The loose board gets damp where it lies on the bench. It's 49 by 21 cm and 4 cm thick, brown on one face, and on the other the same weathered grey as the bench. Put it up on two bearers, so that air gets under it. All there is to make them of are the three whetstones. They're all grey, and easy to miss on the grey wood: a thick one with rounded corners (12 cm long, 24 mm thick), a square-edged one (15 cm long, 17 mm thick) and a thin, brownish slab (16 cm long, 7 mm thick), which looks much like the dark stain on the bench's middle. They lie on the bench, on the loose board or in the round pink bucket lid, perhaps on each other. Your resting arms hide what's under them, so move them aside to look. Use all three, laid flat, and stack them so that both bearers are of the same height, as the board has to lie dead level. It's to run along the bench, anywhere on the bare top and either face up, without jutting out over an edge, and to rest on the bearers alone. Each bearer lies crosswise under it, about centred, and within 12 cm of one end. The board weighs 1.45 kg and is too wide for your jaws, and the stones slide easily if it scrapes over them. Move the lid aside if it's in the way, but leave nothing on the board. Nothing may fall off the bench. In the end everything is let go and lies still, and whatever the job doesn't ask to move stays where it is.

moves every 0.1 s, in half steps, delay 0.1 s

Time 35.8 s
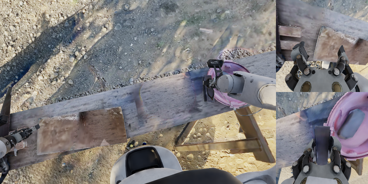C574 R598707324500593538600500500048e623589255 L361700258500591541590482540102e388576198

R421504484500482500490
R421504486500482500490
R421504484500482500490
R421506484500482502490
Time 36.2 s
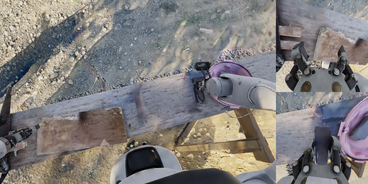C574 R583707321495593538599500512048e619588259 L361700258500591541590482540102e388576198

R421510484498482501490
R421512484498482500490
R439534487500486500490
R457560489500492502490
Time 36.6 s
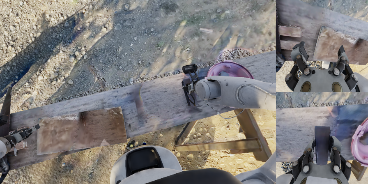C574 R569710319491592537597500524048e613590264 L361700258500591541590482540102e388576198

R478566488
R487556493
R493548496
R496536499
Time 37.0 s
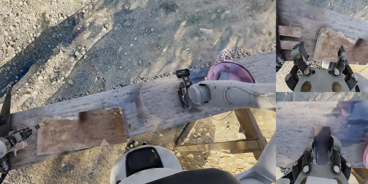C574 R566721318490593536597501524048e608596268 L361700258500591541590482540102e388576198

R497526497
R496512501500500500519
R498506500500500500519
R498502500500500500517
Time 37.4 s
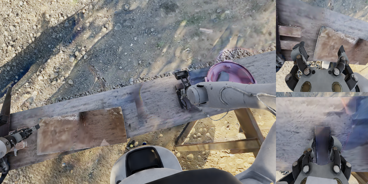C574 R566724318490593537597501525062e607599270 L361700258500591541590482540102e388576198

R500504498
R501504496
R499504496
R499504496
R499478496
R499452496
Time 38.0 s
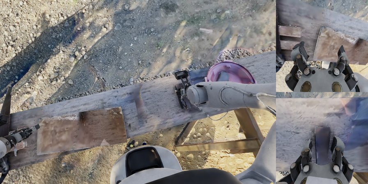C574 R566723317490593536597500525065e608597269 L361700258500591541590482540102e388576198

R506420501
R513402505
R538426514500508502507
R559458519500516502507e543486461
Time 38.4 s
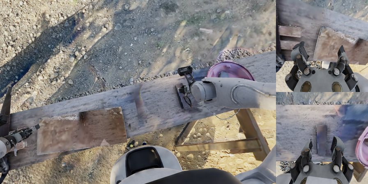C574 R569707319490593536597501523068e613589263 L361700258500591541590482540102e388576198

R568480515500520500505e539500467
R568488517500520500508
R570492518498520500507
R572496516498520500505
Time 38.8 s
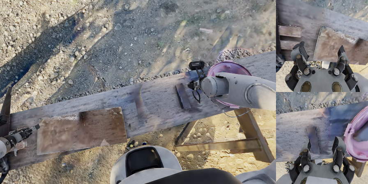C574 R582704322496593536599500511078e620588258 L361700258500591541590482540102e388576198

R572496518500518502508
R574496517500518502507
R574494517498520500505
R572494516498520500507
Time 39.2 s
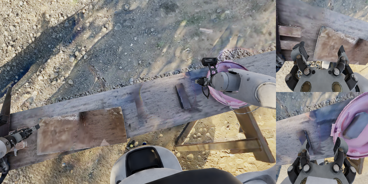C574 R597703325500593536600501498085e623588254 L361700258500591541590482540102e388576198

R572494518500518500507
R572496516500518500505
R572496516498520501508
R574496517498520501507
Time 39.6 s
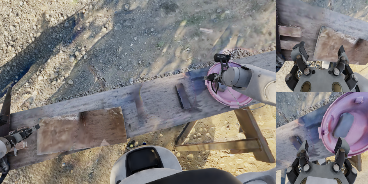C574 R610702329504594535599501486094e626589252 L361700258500591541590482540102e388576198

R572496516500518500505
R569500513498518500508
R563500510498516500507
R555500512498514500500
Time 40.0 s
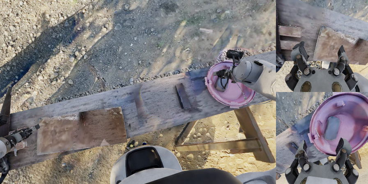C574 R624700333509594534597501474105e626590251 L361700258500591541590482540102e388576198

R541500508498512501500
R528502505498506500500
R522500503500504500500
R518500503500506500500e504510499
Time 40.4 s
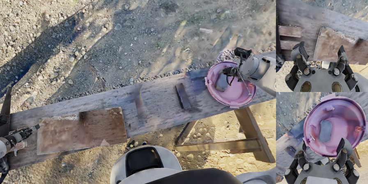C574 R631700334510594533595500469105e626591252 L361700258500591541590482540102e388576198

R520502503500506500500
R516504502
R516504500498504501500
R515502500
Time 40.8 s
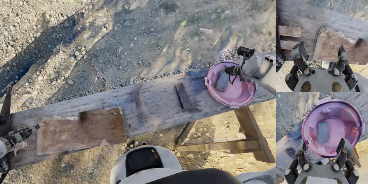C574 R634700335511594533594501466105e627592252 L361700258500591541590482540102e388576198

R514500502500504500500
R510502502
R504502501
hold
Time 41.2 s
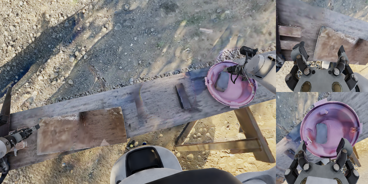C574 R636699336512594533593500464105e626593252 L361700258500591541590482540102e388576198

hold
hold
R496532493498502500492
R493560488498502500492
R493578480498502500480
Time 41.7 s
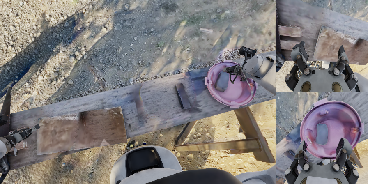C574 R635704335512594533593501463099e625595253 L361700258500591541590482540102e388576198

R493580480498502500485
R496558484498500500491
R499540489
R499530498
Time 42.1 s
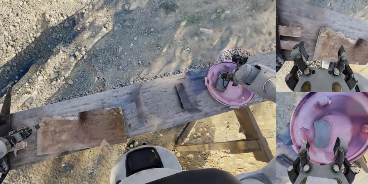C574 R634716333512594532593500463084e623600257 L361700258500591541590482540102e388576198

R499532498
R500532498
R501532496
R501532496
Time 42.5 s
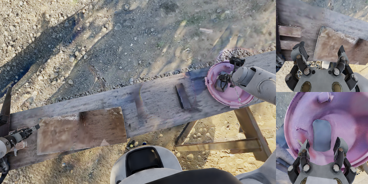C574 R634721333512594532593501463084e621604259 L361700258500591541590482540102e388576198

R500522498498500500460
R500510498498500500460
R500502500500500500460
R500502498500500500460
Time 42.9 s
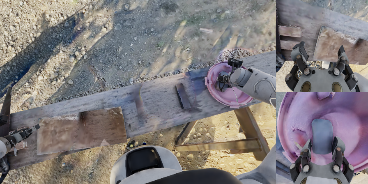C574 R634724333512594532593500463070e620606260 L361700258500591541590482540102e388576198

R500502498500500500460
R502502499500500500460
R502482499
R500464498
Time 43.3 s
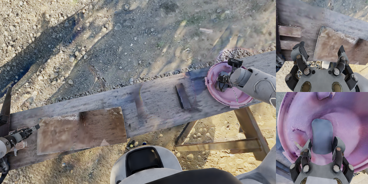C574 R634723332512594531593500463070e621604259 L361700258500591541590482540102e388576198

R501434504
R500416506
R500424508
R498438510
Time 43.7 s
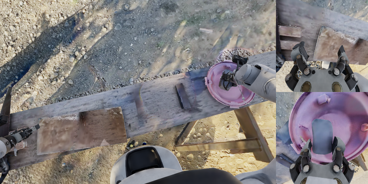C574 R634710332513594531593500463070e625598255 L361700258500591541590482540102e388576198

R499466506
R501486504
hold
hold
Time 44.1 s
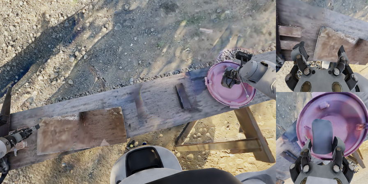C574 R634707332512594531593500463070e626595252 L361700258500591541590482540102e388576198

hold
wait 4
R471500493500498500490
R442500483500494500490
R423502478500490502490
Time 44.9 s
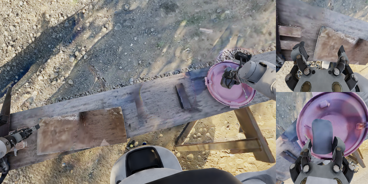C574 R629706331512594532593500464070e627595252 L361700258500591541590482540102e388576198

R425500479500490502490
R425502477500490502490
R450500485502492500490
R448500487502492500490
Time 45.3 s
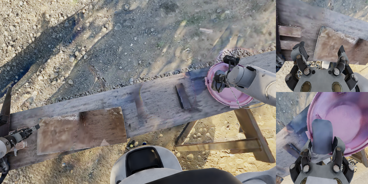C574 R616707326510594532596500470070e627593251 L361700258500591541590482540102e388576198

R440500485500492500490
R421502478500490502490
R446500486500492502490
R445502482498492501490
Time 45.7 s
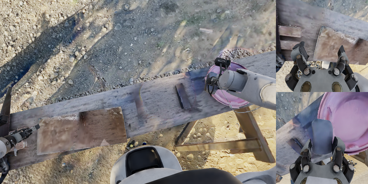C574 R605707323508594533597501476070e626593252 L361700258500591541590482540102e388576198

R439502480500492500490
R420502475500490502490
R447504482500494502490
R446504484500492500490
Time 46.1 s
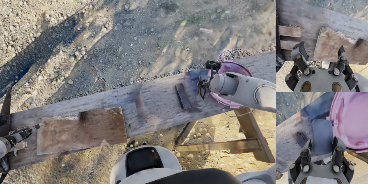C574 R593707320506594534598501480070e624592254 L361700258500591541590482540102e388576198

R439504480500492500490
R420502473498490501490
R447502482498492500490
R444502484500492500490
